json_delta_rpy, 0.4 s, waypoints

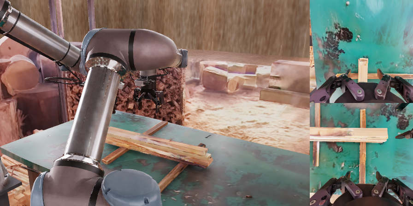R 681 125 117, -1 0 -100, -7 100 0, 88. L 504 224 124, 1 -17 -99, 100 6 0, 88. Camera -405 -634 570, 79 53 -30, 55 -83 0

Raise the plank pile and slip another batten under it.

{"right": {"position": {"x": 0.0, "y": 0.0, "z": 2.0}, "rotation": {"roll": 0.0, "pitch": -0.4, "yaw": 0.0}}, "left": {"rotation": {"roll": 0.0, "pitch": -0.1, "yaw": 0.4}}}
